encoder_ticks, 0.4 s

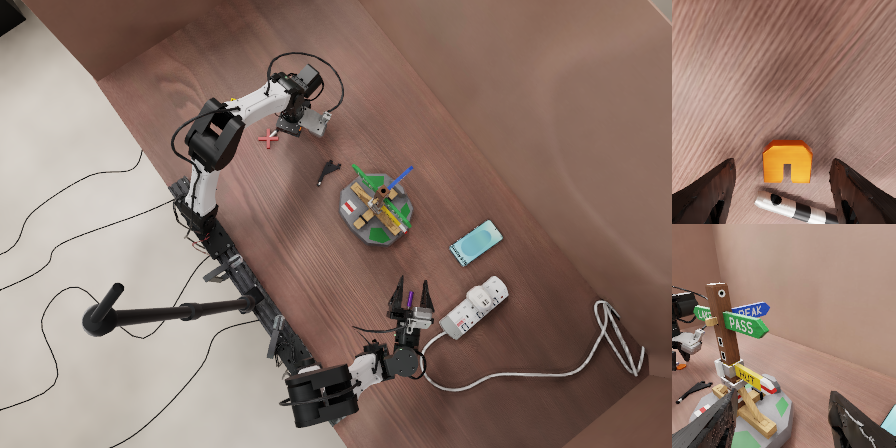R joints -20 90 24 75 -67 12, 350 -210 218, 68 73 5, 73 -68 -8, 49. L joints 12 120 82 -52 0 70, 375 341 16, 1 0 -100, -83 -56 -1, 55. Camera 181 -132 1406, 8 12 -99, 81 -58 0
1819,3073,2324,2899,1281,2185,49,2189,3411,2984,1457,2048,2846,55

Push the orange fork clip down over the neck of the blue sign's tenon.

1819,3073,2324,2899,1281,2185,50,2191,3411,2974,1461,2049,2846,56
